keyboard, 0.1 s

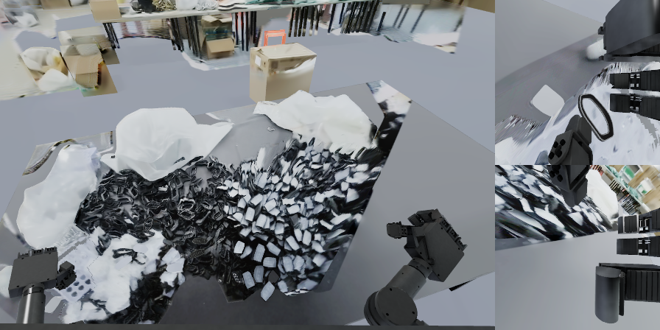R 457 610 360, -15 69 71, -99 -6 -14, 57, tips -59 -58 142, -74 -124 140, -50 -142 138, -6 -90 64. L -618 784 283, -12 99 -12, -83 -3 56, 40, tips -57 84 127, -62 130 122, -39 154 127, -11 105 32. Base. Camera 831, 0 70 71, 100 0 0

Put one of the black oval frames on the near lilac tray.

R> z3 L> r1 s1 z8
